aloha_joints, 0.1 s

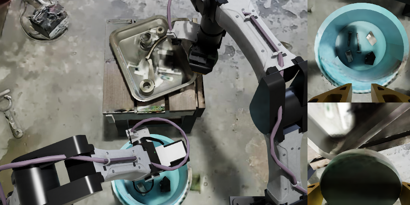R joints 22 132 121 -81 0 -52, 410 -144 435, -3 0 -100, 96 -27 -3, 80. L joints -70 118 58 -29 -9 -87, 138 13 277, 16 3 -99, 30 -95 2, 18. Camera 16 -4 1201, 32 0 -95, -1 -100 0
[-1.218, 2.062, 1.014, -0.500, -0.153, -1.520, 0.20, 0.382, 2.295, 2.111, -1.409, -0.005, -0.911, 0.86]

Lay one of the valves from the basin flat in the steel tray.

[-1.207, 2.193, 0.991, -0.384, -0.139, -1.545, 0.18, 0.458, 2.388, 2.277, -1.479, -0.024, -0.806, 0.42]
